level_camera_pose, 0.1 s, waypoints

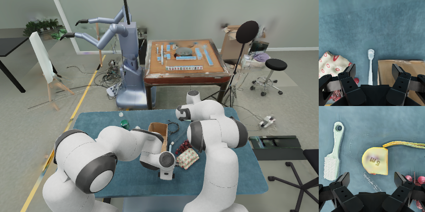R 229 996 756, 11 99 1, 10 0 -100, 85. L 24 1006 439, 3 94 34, -99 0 11, 68. Camera 1086, -2 72 69, 100 3 0
R557749439511599501510500400085 L506751360503594534401500511068

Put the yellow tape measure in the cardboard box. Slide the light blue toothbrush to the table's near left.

L506752360504594534401500510068
